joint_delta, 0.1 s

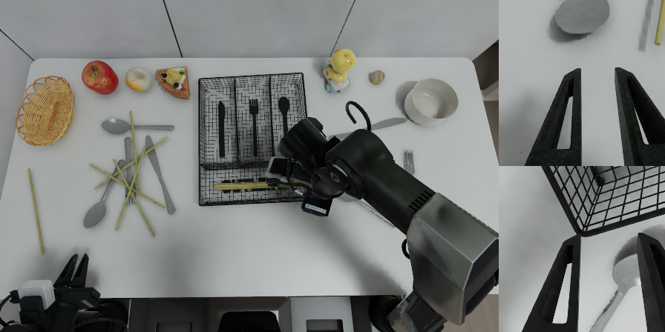R joints 38 115 -100 72 -4 -33, 269 -142 80, 6 -3 -100, 94 -33 7, 26. L joints -3 21 -7 11 3 -2, 138 338 65, 90 0 -44, 1 -100 2, 15. Camera 147 1 699, 27 -1 -96, -2 -100 1

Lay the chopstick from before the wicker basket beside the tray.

R455429579491511555501 L461602445550527492498
